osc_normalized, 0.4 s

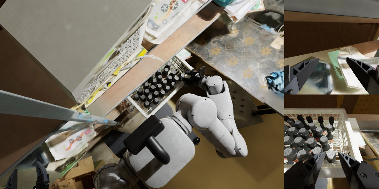R 148 -445 -183, 68 3 -73, 5 -100 0, 39. L 255 424 201, 90 -34 -26, -35 -94 -1, 90. Camera 87 -11 858, 15 -13 -98, -66 -76 0

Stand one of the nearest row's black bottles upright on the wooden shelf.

[0.013, 0.003, -0.051, 0.002, 0.000, 0.007, 0.71, 0.000, 0.000, 0.000, 0.000, 0.000, 0.000, -1.00]
